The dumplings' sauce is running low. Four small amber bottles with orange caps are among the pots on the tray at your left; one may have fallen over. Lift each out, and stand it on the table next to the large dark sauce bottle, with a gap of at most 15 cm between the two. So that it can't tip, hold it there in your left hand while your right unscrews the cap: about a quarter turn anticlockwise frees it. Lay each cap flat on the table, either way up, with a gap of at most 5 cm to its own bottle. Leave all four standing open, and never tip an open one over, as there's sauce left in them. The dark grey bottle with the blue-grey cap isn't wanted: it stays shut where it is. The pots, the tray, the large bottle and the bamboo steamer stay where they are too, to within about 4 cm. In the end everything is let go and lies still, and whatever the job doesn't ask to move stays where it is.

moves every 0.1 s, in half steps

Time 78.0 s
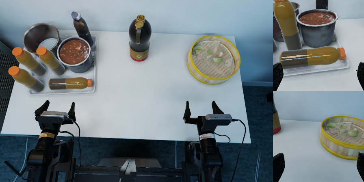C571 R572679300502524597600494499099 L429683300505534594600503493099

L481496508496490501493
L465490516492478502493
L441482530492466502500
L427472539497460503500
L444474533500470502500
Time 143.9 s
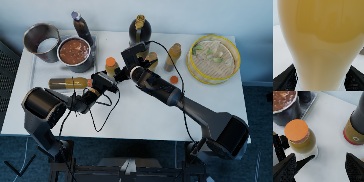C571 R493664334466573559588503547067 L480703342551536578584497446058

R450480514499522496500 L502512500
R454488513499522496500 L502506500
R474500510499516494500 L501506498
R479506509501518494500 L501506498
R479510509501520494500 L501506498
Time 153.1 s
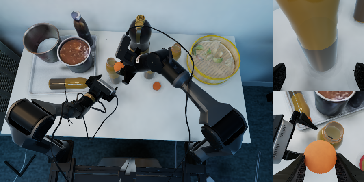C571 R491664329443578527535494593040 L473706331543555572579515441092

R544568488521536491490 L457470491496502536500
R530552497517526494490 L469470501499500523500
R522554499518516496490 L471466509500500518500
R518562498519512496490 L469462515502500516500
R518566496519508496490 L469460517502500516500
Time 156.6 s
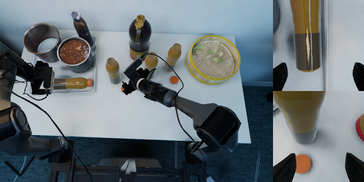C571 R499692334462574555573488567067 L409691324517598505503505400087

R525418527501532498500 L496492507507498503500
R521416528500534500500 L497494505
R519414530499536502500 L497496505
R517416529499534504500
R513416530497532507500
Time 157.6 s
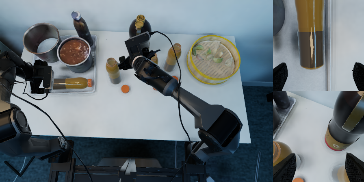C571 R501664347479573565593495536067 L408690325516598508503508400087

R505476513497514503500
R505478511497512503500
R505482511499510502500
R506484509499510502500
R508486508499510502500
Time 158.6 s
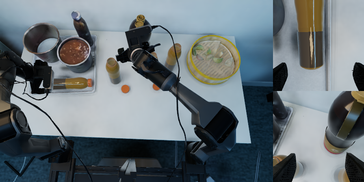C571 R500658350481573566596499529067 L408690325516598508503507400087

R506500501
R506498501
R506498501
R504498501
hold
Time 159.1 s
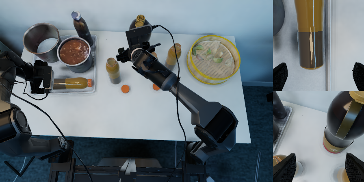C571 R501658350482573566596499528067 L408690325516598508503507400087

hold
hold
L497528513491500496500
L494554526484498493500
L495550524485498495500
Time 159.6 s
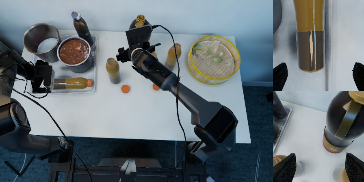C571 R501658350482573566596499528067 L407694327518598503504502400087

L496558528482496494500
L497564531480498492500
L497566531479498490500
L503564520482500492500
L507558511484500493500
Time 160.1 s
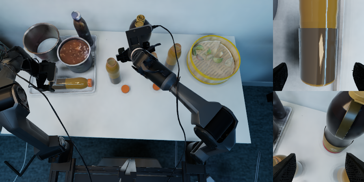C571 R501658350482573566596499528067 L406707331522597492507490401087

L511552504488502494500
L511546504495502497500
L509536504
L508530500
L508526498
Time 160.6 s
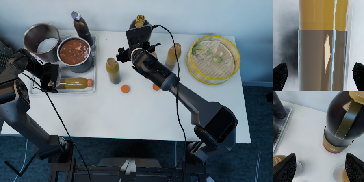C571 R501658350482573566596499528067 L407714332523597490508488401087

L507522496
L507516496496504499460
L507512496498504499460
L508510498498504499460
L506510499498502499462
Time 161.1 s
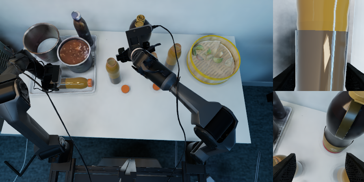C571 R501658350482573566596499528067 L407715332524597490507488401059

L505508497498502499461
L505508497498502499461
L511482493
L514456489
L531440474
L540426462
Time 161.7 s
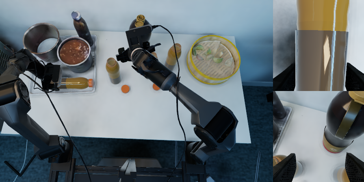C571 R501658350482573566596499528067 L409711331523597489506488401060

L535440465
L519460477
L506476490
L501480496
L501480496
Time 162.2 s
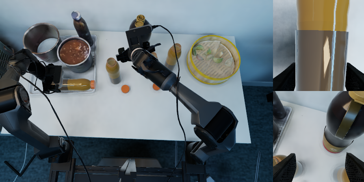C571 R501658350482573566596499528067 L413707327524596488506487401060

L501482496
L500488498
L498494500
L499498502
L499498502
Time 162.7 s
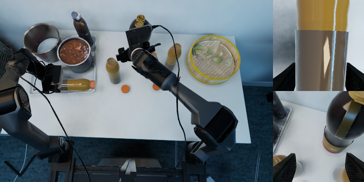C571 R501658350482573566596499528067 L413705327524596488506486401060

L499498502
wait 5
L508490492504492507490
L519482483507482515490
L537484463506478515490
L552494449506478515490
L555502444503478512490
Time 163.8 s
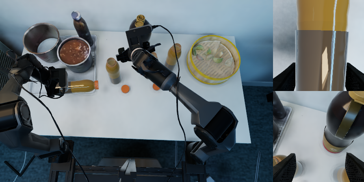C571 R501658350482573566596499528067 L420701320518598493518490402060

L555508444502480510490
L553512445504482507490
L551514447503486505490
L553516445505486503490
L555518444504486501490
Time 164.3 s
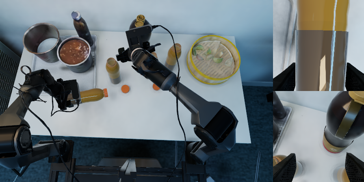C571 R501658350482573566596499528067 L431702306514599495529491405060

L555520446506486501490
L555522446508486498490
L555524446507486496490
L554524449509484494490
L552530451512480491490
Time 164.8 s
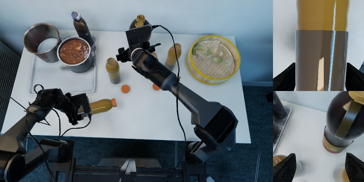C571 R501658350482573566596499528067 L442706292516599498536492407060

L552536451514476489490
L541532466514478491490
L525532484513482493490
L515532501513484495490
L509532510511490495490
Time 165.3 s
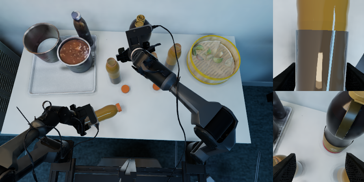C571 R501658350482573566596499528067 L449713284520598506547496412060

L505530513508494498490
L503526514506496499490
L500520510
L500516508
L498516509
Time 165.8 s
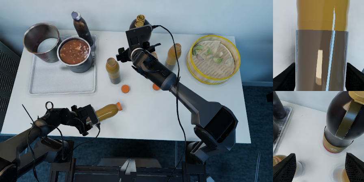C571 R501658350482573566596499528067 L449716285522597507548496412060

L497514507503500503517
L495512505503500503517
L495512503501498504514
L495512503
L494512501
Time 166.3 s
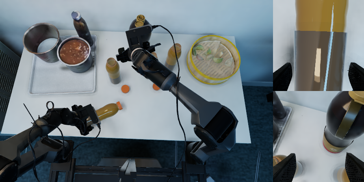C571 R501658350482573566596499528067 L450716286522597508548497412075

L494510501
L494508501
L498506500499502504500
L504506501496502509500
L513502505491500516500
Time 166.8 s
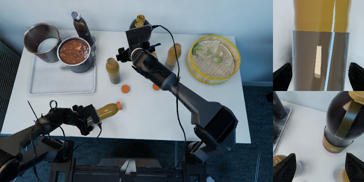C571 R501658350482573566596499528067 L450717286518598507548497412075

L522498515490500521500
L529498520486498530500
L531498518481498533500
L521498512484498528500
L514498509485498526500
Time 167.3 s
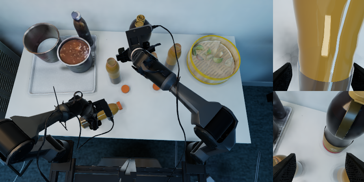C571 R501658350482573566596499528067 L456717290500600498548499412075

L513498505487500524500
L512498506488500521500
L512496506490500519500
L507496503491500514500
L507496503491500514500
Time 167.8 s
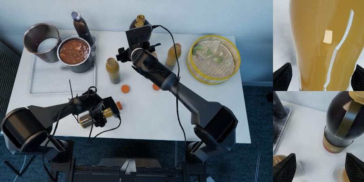C571 R501658350482573566596499528067 L460718292487599491548499412075

L507496504491500516500
L509496504491500516500
L504494501494500512500
L498494499496500507500
L496494499
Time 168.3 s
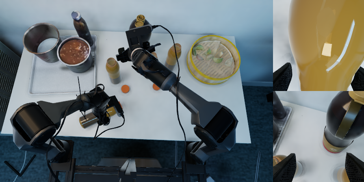C571 R501658350482573566596499528067 L461718293481598488548499413075

L496496499
L496496499
L496496499
L498496499
hold
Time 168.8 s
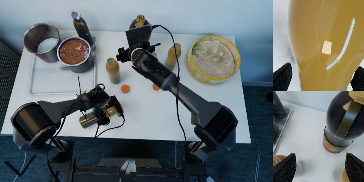C571 R501658350482573566596499528067 L461717292480597487548499413075

hold
hold
hold
L500500500502500500460
L500500500502500500460
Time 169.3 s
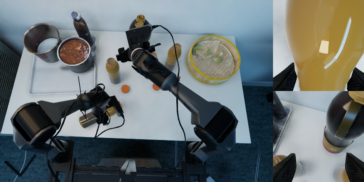C571 R501658350482573566596499528067 L461717292480597487548499412058

L500500502502500500460
L500500502500500500463
L500500500500500498463
L500500500500500500463
L500478500
L500458500
L500436500
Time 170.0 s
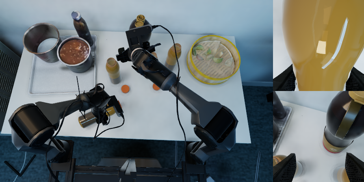C571 R501658350482573566596499528067 L461714292479597487548499412058

L500424502
L500444502
L500468500
L500486500
L500490502
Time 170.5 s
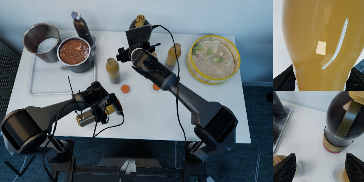C571 R501658350482573566596499528067 L461707292479597487549499413058

L500490502
L500490502
L500492502
L500494502
hold
hold
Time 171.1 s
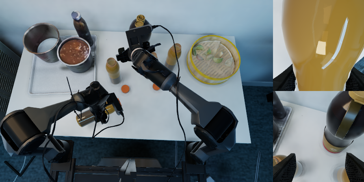C571 R501658350482573566596499528067 L461706292480597487548499412058

hold
hold
L507492504508496490490
L514486509516494480490
L526482516524490470490
L536484524528488463490
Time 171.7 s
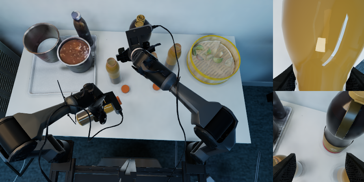C571 R501658350482573566596499528067 L462703294489599496549502413058

L550484530529486458490
L557484534529486456490
L565484540529486456490
L568484544529488456490
L572482547531486456490
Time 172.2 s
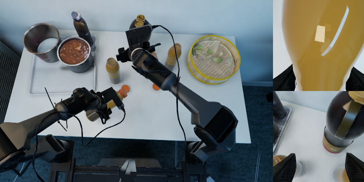C571 R501658350482573566596499528067 L472700300515598514556504417058

L577478550530486454490
L580476553530486452490
L584472554530486452490
L587472556532488452490
L587474558532488454490
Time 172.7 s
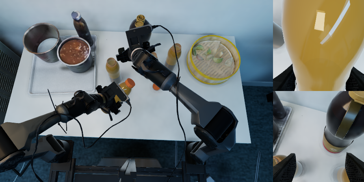C571 R501658350482573566596499528067 L486697310539586534563502422058

L585476558532486454490
L584474561532486454490
L582472561534484453490
L579470560534484453490
L577470556537486455490
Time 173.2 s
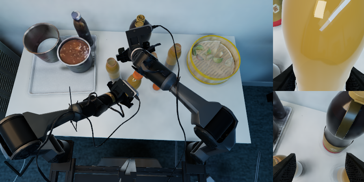C571 R501658350482573566596499528067 L502696320555565553570499428058

L572470553537484457490
L563474549540484458490
L556474547542484458490
L546476541540484462490
L537478535539484464490
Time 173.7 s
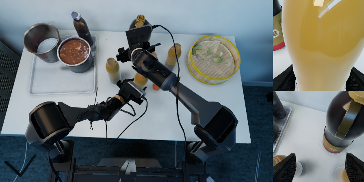C571 R501658350482573566596499528067 L513699328560539570576500435058

R512504473496508499500 L524488525531488472490
R524508445491516498500 L514496517524490478490
R522508444491516498500 L509492510516494482490
R523506431494518499500 L506494507513496485490
R527504428494518499500 L503502505508496490490
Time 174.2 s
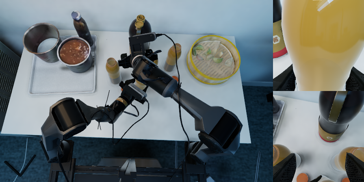C571 R505660342489576564598499518067 L515701330560529574578500437058

R529506428494520499500 L505508503506498492490
R526504436496518499500 L504512501505498495490
R523508448498516499500 L502512500505500495490
R519510459500514498500 L500510498
R517510465500512500500 L499510496
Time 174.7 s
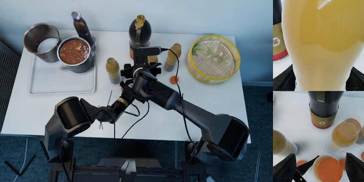C571 R509661332497578563600499505067 L515701331561525576578499438058

R514508472500510500500 L497512497
R513506475500508500500 L497510497
R511506477500508498500 L497510497
R511506477500508498500 L497510497
R513506476500508498500 L497510497
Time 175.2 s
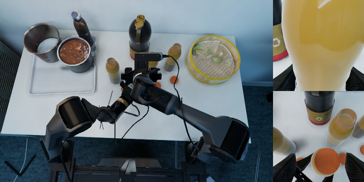C571 R510663328501577563600500499067 L516701331561523576578498438058

R512506479 L497510497
R509502486 L497510497
R508500490 L497508497
R506500490 L500508498
R506500490 L500508498
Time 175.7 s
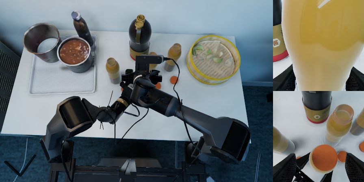C571 R511663327502577563600500497067 L516701331561522576578498438058

R504500493 L498508499
R505498495 L498508499
R503498497 L500508498
L500506498
L500506498
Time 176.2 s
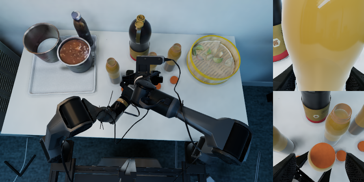C571 R511663326502577563600499497067 L516701331561522576578498438058

L500506498
L500506498
L500506498
L500506498
L500506498
L500506498
L500504498
L500504498
L500504498
hold
R501516506500510500500
R505534511500518500500
R505542513500522498500
R505546513499522496500
R505536511500516498500
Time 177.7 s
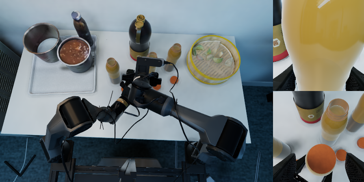C571 R512668328509577563599500486067 L516701331561522576578499438058

R504528507500512498500
R501518506500506498460
R499514504500502498460
R500512502499500496460
R498510500498500499471
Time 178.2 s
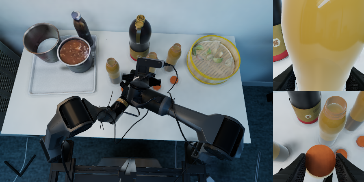C571 R513669329511577563599500483040 L515701331561522576578498438058

R498510500498500499471
R499510502498500499471
R496510501500488498490
R496510501500476498490
R498510500497462497490
R498510500497454497490
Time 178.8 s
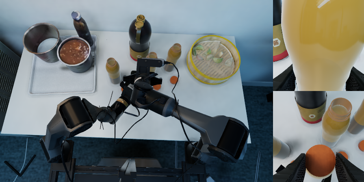C571 R512669328504576565600499495040 L515701331561522576578498438058

R498508500498450499490
R498508500498448499490
R498508499498450499490
R500508498498450499490
R500508498498452499490
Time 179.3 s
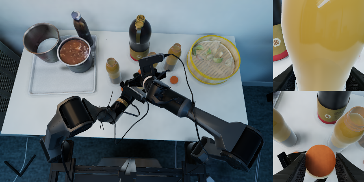C571 R512669328482577562595498530040 L515701331561522576579498438058

R500508498498454500490
R500508498498458500490
R500508498498460500490
R499508496498462500490
R499508496498464500490
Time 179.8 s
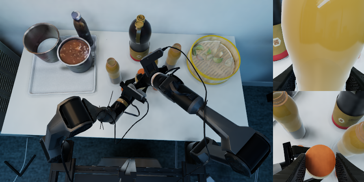C571 R512669328465577553583498556040 L515701331561522576579498438058

R499510496498466500490
R499510496496468501490
R499510496496466501490
R499510496496466501490
R499510494496464501490
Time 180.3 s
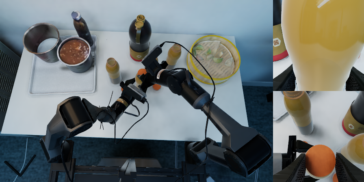C571 R513669328453577544567498575040 L515701331561522576579498438058

R499508496496462501490
R497508497496456499490
R497508495496454499490
R497510495496452499490
R497510495494450501490
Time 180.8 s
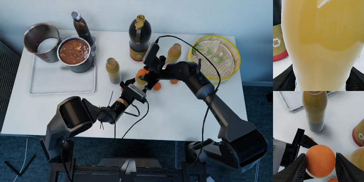C571 R513669327443577528541498591040 L515701331561522576578498438058

R497508495494450501490
R497508495494450501490
R497508495496454501490
R497508495496458501490
R497496497496472501490
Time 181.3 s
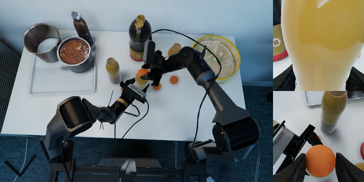C571 R513669327437577509511498599040 L515701331561522576579498438058

R497482497494486501490
R497464497495496503490
R498448499
R496454499
R496466499
